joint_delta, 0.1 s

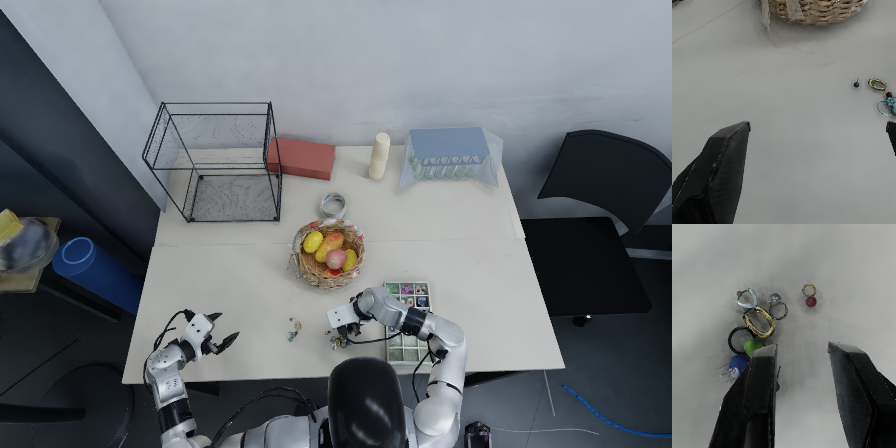R joints -77 -38 67 3 25 36 60, 253 16 49, -18 47 -86, 95 31 -2, 23. L joints 12 75 30 13 -48 12 -71, 249 303 144, 61 -61 -50, -70 -71 1, 63. Camera 23 56 1056, 48 -3 -88, -4 -100 1

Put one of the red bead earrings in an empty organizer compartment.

R484528505523493502502501 L500500500500500500500501
